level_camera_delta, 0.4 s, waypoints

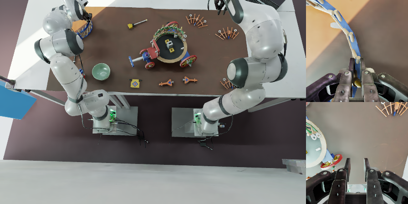R 407 767 750, 5 100 -2, 100 -5 -2, 26. L -527 1067 962, 3 96 27, 100 -3 0, 13. Camera 1142, 0 97 25, 100 0 0

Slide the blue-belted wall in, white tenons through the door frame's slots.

R500500500500500500499 L500478498500500500487
